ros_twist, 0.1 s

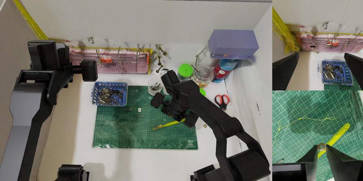R 263 -128 51, 0 0 -100, -51 -86 0, 13. L 352 233 291, 77 2 -64, 2 -100 0, 86. Camera 24 14 790, 43 1 -90, 3 -100 0

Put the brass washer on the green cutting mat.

right_twist: {linear: {x: -0.022, y: 0.236, z: -0.006}, angular: {x: 0.00, y: 0.00, z: 0.77}}
right_gripper: {position: 0.010}
left_twist: {linear: {x: 0.000, y: 0.000, z: 0.000}, angular: {x: 0.00, y: 0.00, z: 0.00}}
left_gripper: {position: 0.086}
